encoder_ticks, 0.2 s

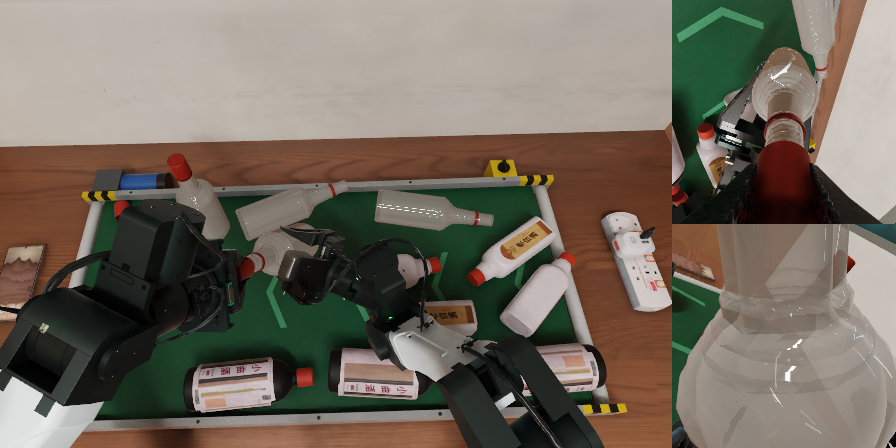R joints 29 107 47 54 -33 -40, 386 64 195, 48 88 -7, 72 -34 61, 65. L joints -27 76 88 -64 1 -115, 301 100 313, 55 -27 -79, 83 6 56, 28. Camera 78 -37 843, 48 1 -88, -1 -100 -2
2377,3260,2587,2668,1671,1589,65,1740,2915,3049,1323,2056,738,28

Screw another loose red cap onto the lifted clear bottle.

2377,3260,2587,2668,1671,1589,24,1738,2920,3040,1334,2056,736,0
